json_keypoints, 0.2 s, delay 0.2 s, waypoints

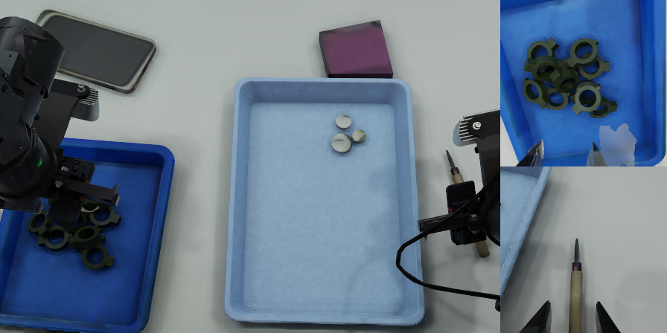R 403 -228 44, 67 14 -73, 19 -98 -1, 31. L 364 197 102, 8 -3 -100, -26 -97 1, 37. Camera 12 -18 860, 46 3 -89, 0 -100 -3
{"right": {"points": [323.1, -244.4, 131.9, 398.0, -202.6, 44.2, 407.9, -252.5, 43.6]}, "left": {"points": [354.7, 201.2, 221.7, 356.4, 169.9, 102.4, 371.3, 224.9, 101.8]}}

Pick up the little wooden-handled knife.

{"right": {"points": [323.1, -243.9, 132.1, 399.1, -203.1, 45.0, 408.7, -251.7, 44.7]}, "left": {"points": [367.2, 197.9, 205.8, 357.8, 171.5, 85.8, 373.2, 225.2, 85.8]}}
